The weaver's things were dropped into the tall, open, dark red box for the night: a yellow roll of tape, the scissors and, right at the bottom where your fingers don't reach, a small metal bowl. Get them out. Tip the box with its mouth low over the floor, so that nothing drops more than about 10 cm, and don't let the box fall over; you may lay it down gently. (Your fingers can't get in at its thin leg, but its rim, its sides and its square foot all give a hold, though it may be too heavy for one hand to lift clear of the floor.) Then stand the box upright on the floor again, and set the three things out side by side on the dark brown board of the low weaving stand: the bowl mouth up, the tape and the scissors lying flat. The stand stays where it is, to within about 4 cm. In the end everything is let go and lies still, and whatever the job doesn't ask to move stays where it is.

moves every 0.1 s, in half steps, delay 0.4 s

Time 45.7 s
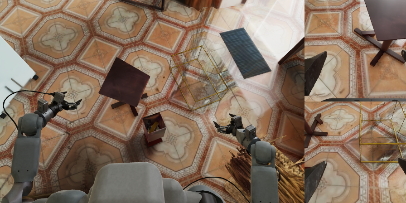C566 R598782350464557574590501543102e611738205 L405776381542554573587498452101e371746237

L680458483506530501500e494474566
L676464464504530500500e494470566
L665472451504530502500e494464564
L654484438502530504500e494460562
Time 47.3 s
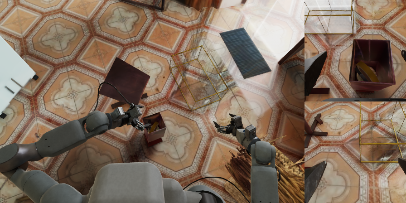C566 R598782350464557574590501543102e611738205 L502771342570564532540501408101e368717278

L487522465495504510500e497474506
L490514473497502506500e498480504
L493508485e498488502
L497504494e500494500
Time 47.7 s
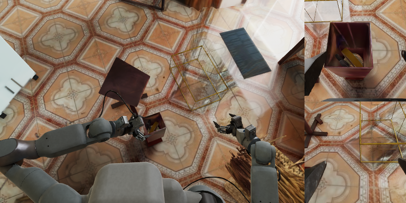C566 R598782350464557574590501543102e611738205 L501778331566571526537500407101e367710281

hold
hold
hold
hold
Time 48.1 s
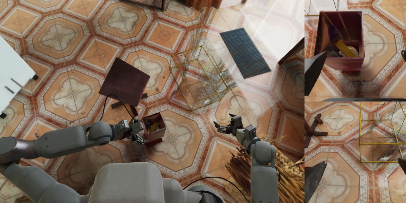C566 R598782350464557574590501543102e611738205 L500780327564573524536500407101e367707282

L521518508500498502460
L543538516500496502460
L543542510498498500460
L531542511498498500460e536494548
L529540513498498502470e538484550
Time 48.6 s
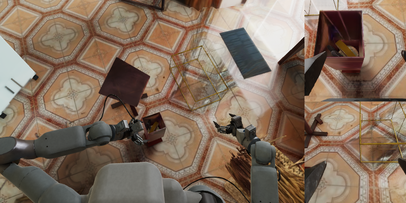C566 R598782350464557574590501543102e611738205 L500780328564573525536500407097e368707283

L523536514500500504483
L513522511500500500495
L511518507
L512520505e522486526
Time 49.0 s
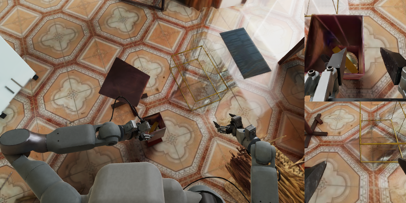C566 R598782350464557574590501543102e611738205 L508788330564573525538499407043e374710291

L514520505e523480528
L507516509
L507514507
L510514505
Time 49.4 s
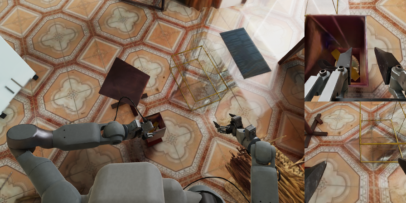C566 R598782350464557574590501543102e611738205 L512792332564573525538499407032e379710296

L510514503e518492518
L510514503e518488520
L503508506
L500506504500500502467
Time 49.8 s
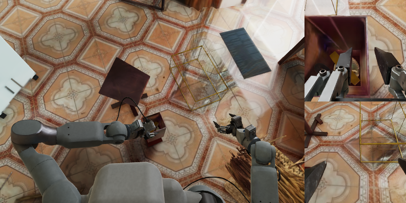C566 R598782350464557574590501543102e611738205 L514795333563573525538500407032e383708300

L500502502500500502467
L500502500500500500478
hold
L498500504
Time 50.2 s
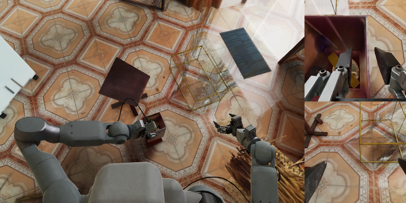C566 R598782350464557574590501543102e611738205 L515797333563573525538499407021e385707302

L497500506
L497500506
L497500506
L497500506
L498500504
L498500504
L498500504
L498500504
L498500504
L498500504
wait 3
L484498497503500494497
L469494489505500488497
L454494480505498484497
Re514478499 L448496471506500482497
R476514496491492493500e533456513 L445498467506502482497
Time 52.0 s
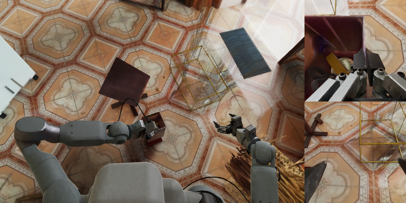C566 R598782350464557574590501543102e611738205 L514796333565572526537500407003e382707300

R453534490481484484500 L441500464506502482497
R435536490478480482500 L439504464503504484497
R435536490478478482500e553434557 L441508464501504486497
R436532492480478482500e556422569 L441512468501506488497
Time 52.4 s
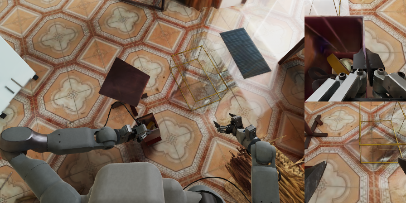C566 R597783350465560572590500544102e614734207 L504795330573562530538501407003e371706288

R439538486478480482500 L439516468501506492497
R437540486478480482500 L436520470498506496497
R438534492478480482500e541394616 L436522472498506496497
R441536490480480482500e532386628 L436524476498508498497
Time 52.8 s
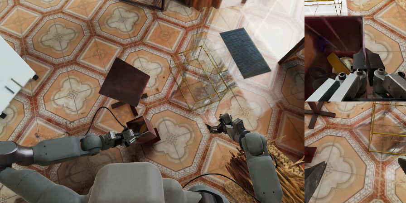C566 R586789349464572559584497555102e623724216 L492795326579553531536501407003e363704275

R449540487480480480500 L436528476496508502497
R445546483478480482500e498488590 L436530480496508502497
R441546490481478484500e494476610 L436530480498508502497
R458534494482484482500e491446614 L461520486498506502497
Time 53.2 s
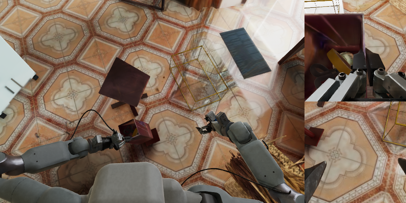C566 R574796347467585542575497566102e631709234 L480797322582549528532501405003e358702264

R455544492484480482500e487452619 L463520489498506502497
R449552491486476483500e481462621 L453524488498508502497
R445560489493472489500e482470605 L439532488495508506497
R445562491500470496500e482478587 L440534492497510506497
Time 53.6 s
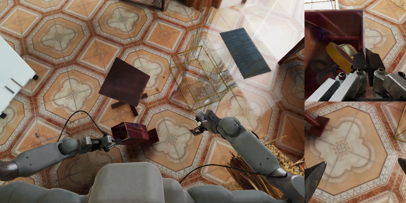C566 R564802345468589531569500572102e631703249 L466802319583550523527500404003e356700258

R447562491506472503500e484492563 L444534495497510508497
R453554492507480509500 L444538497497510510497
R454548494509484513500 L448540499497510510497
R453550490507484511500 L449542503497510510497
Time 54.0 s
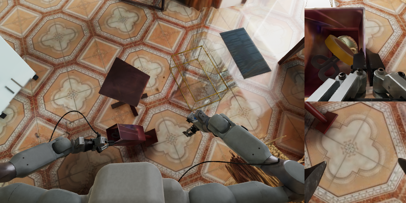C566 R552811344465591524558501582102e630702261 L455808318583553518522500402003e356700257

R455552488505484511500 L451544504497508510497
R451550491507484511500 L451546504497508510497
R455552490507484511500 L454548502497506512497
R453550490507484511500 L455548504499506514497
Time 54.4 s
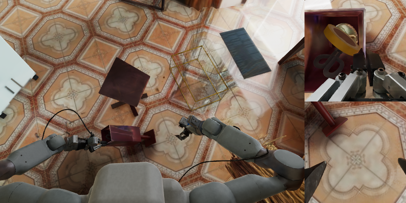C566 R543819343456587524547499588102e627703270 L444815318580559513516500401003e356700258

R455552492507484511500 L458550502499506512497
R453552492507484511500 L459554504497506512497
R455552492507486511500 L464558503497504512497
R455552492507486511500e472552520 L468558501499502512497
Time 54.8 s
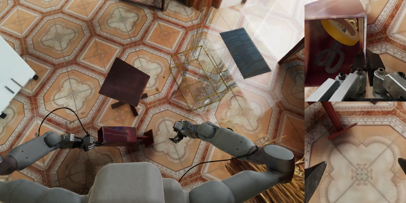C566 R532829341446581523536497593102e623710276 L434824319575566509512500401003e358702263

R455552492507484511500e468556517 L472560497499500512497e510526517
R454550494507484513500 L474560496497500510497
R458546496505486511500 L480554498497500508497
R468542497505490507500 L486546503499502506497
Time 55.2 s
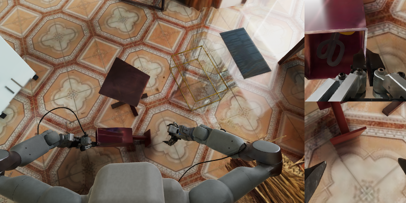C566 R522838340437575521525494597102e618718282 L425836320569573506509500400003e360705268

R474534498506492505500 L492538501
R488522497 L498522500500500502497
R490516497502496502500 L500518500
R486516499502494504500 L502518502
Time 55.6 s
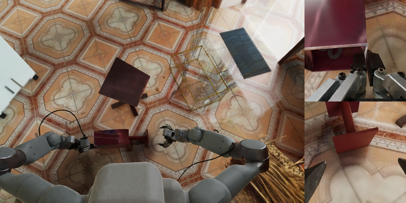C566 R511847339428568517514491599102e611728286 L418849319562578505508499400003e362710271

R482518496502494504500 L500518500
R488516497 L502514502500500500497
R492514497502496502500 L502514502
R490512497 L502514502
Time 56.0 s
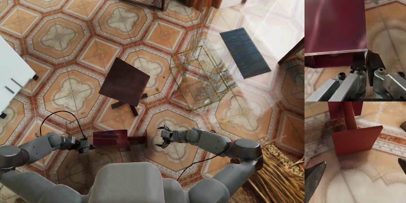C566 R508851338426565515511489599102e608732288 L416853318561579504508499400003e364713274

R490512497502496502500 L502512502500500500497
R488510495 L502512502e502512496
R494508497 L504506502e501510494
R498504498 L506500503
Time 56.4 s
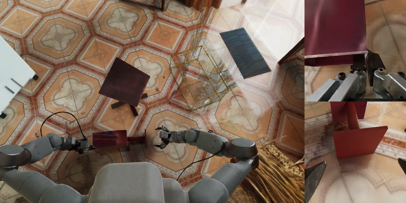C566 R506853338424564514509488599102e605735289 L415857318561579504508499400003e365715275

Re501508492 L508498505
L508498505
L506498503
L506498503
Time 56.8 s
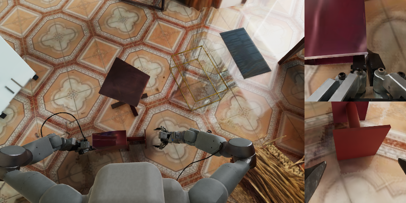C566 R504854338424563514507487599102e604736289 L414858318560580504508499400003e365717274

L508498503
L508496505
L508496505
L508498503
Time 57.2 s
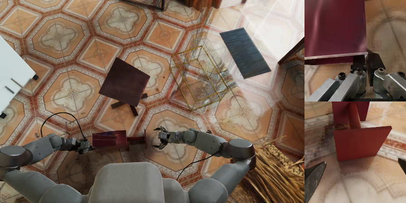C566 R504855337423563514507487599102e603737289 L414858318560580504508499400003e366717274

L508498503
L508496505
L508496505
R473512506500496502500 L508500503
R447524509500492502500 L508504503
R451516508500494502500 L506504505
R466518503 L508504505
R470528499 L508504505
R461526504 L510504505
R470522517 L510502505
R476520516496496500500 L510498505
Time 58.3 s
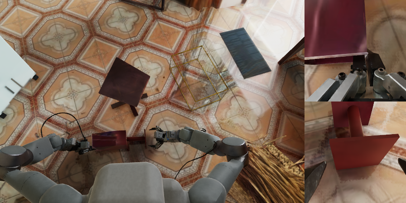C566 R497859339423563511504488599102e597742292 L414859318560580504508499400003e366718275

R474518504494492499500 L512498505
R482510504496494500500e476516504 L512496505
R486508505496494500500 L512496505e497504492
R484510501494492499500 L512496505e497506490
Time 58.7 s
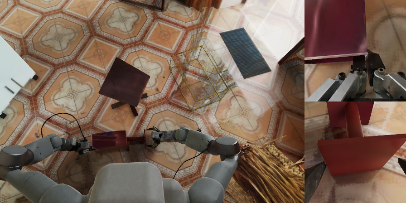C566 R491863339423563509503489599102e592745293 L414860318560580504508499400003e366719275

R480510500494492499500 L512496503
R484508503494492499500 L512496503
R488508503494492499500 L512496505
R487508505496494500500 L512496505
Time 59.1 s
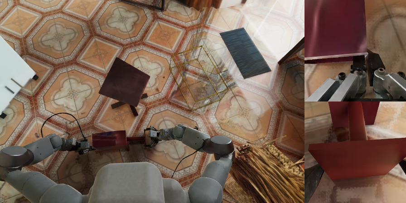C566 R488866339423564501496494600102e585748295 L414860318560580504508499400003e366719274

R486508503496494500500 L512496503
R488506501 L512496503
R492502503498498502460 L512496505500500498529
R498500502500500502460 L512496505500500498529
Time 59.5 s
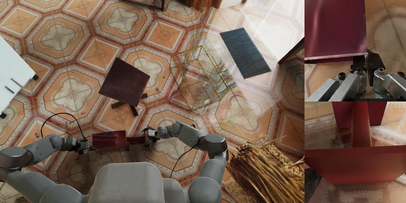C566 R485868338423564494491498600102e579750297 L414861318560580504508499400003e366719274

R497498506502500500460 L512496501500500498523
R496498504500500500460 L510498497500500498507
R496498504500500500460 L510498497
R496498504 L510500497
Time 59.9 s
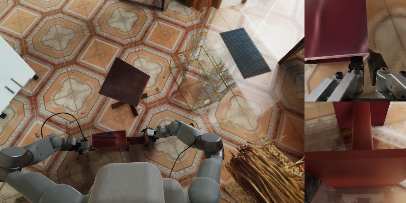C566 R484869338423564491489500599097e576751298 L414860319560580505508500400016e366719274

R496498504 L510500497
R496498504 L510498497
R496498504 L511498495
R496498504 L513500495
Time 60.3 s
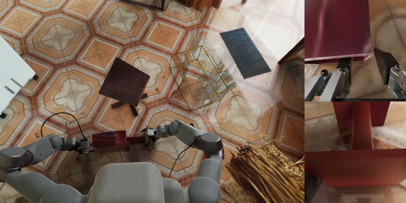C566 R484869338424564491489500599097e576751298 L414860319560580506509500400031e365719273

R496498502 L512500497
R496498502 L510498497
L510498497
L511500495
L511500495
L510498497
L510498497
L511500495
L511500495
L510500497
L510498497
L490478495
L470456493
L470460495
R498486502500500496490 L478456494
R498474500501500492490 L481444490
R498472500503500494490 L480454496498500496500
R496458500503498492490 L502438498500502482500
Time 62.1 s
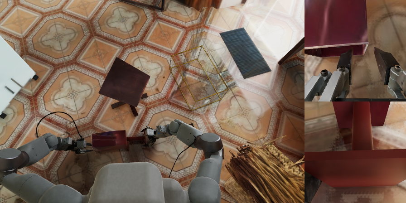C566 R484869338424564491489500599097e576751298 L409855319559580506509500400031e363715270

R494444499501498486490 L512414497501502470500
R488424501501498484490 L502400504503500470500
R484416499504498482490 L506398503503500470500
R480412496504496480490 L510438505504500482500e492498473
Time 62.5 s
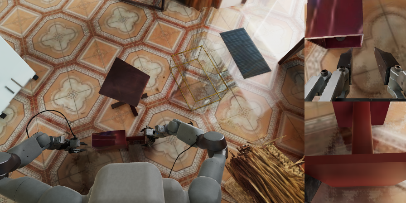C566 R484867338428569493490500600097e580747300 L404845318562578505509500400031e360710265

R478412496502496480490e521460514 L504482502e496508482
R478414496502496480490e513466513 L511500495
R480414494502498482490 L511500495
R490414497504498480490 L511500495
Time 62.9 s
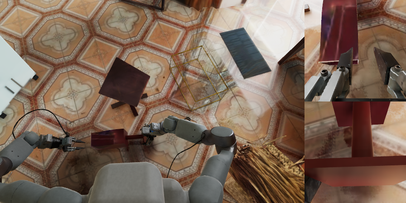C566 R484854338441581494491500600097e587737304 L404826319577564507509500400031e357706260

R500416500504498480490 L511498495
R516422503504498480490 L511498495
R530430505502498480490 L508498497
R542438504502500480490e501408534 L508500497
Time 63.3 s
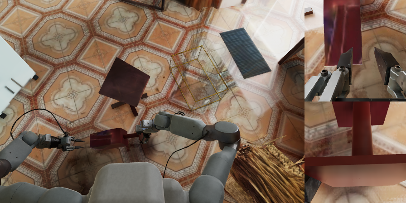C566 R483840337456590495491500600097e588729307 L404826319577564507509501400031e357707258

R548444506502500482490e486368547 L508500497e501512492
R551444511504496478490 L508500497e501514490
R551444513504496478490 L508498497
R539442510504498474490 L508498497
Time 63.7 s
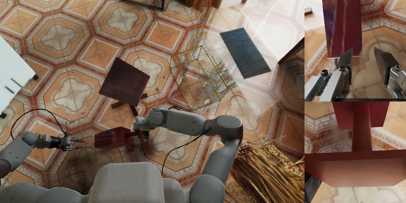C566 R487829338469595497491500600097e588719312 L404826318577564507509500400031e357707257

R528438507505500470490e381330531 L508500497
R529444511507496472490e388356514 L509500495
R543452516506496474490 L509500495
R555472515504500482490 L510500497
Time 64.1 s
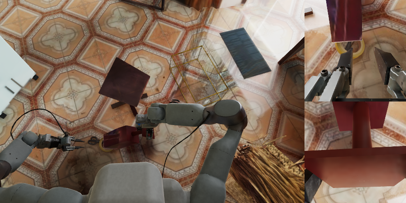C566 R496819338483598498491501600097e581694320 L404826319577564507509501400031e357708256

R553482511501500492490e487450487 L510500497
R537492507e483456488 L509500495e501512494
R535492509 L509500495e501512492
R533492507500500498490 L508498497
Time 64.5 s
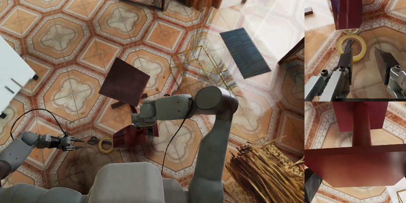C566 R503809339502600501489499599097e563668323 L404826318577564507509501400031e357708256

R537492507e495472489 L508500497
R524494506e481472492 L508500497
R520494506 L509500495
R520496506 L509500495
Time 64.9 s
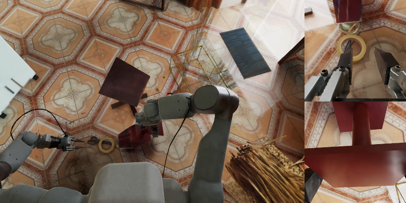C566 R509808340503600501489500599097e560662321 L404826318577564507509501400031e357709255

R522496506 L508500497
R522494506e497486494 L508500497
R522494506e493484493 L509500495e501512492
R522494506 L511498495e501512492
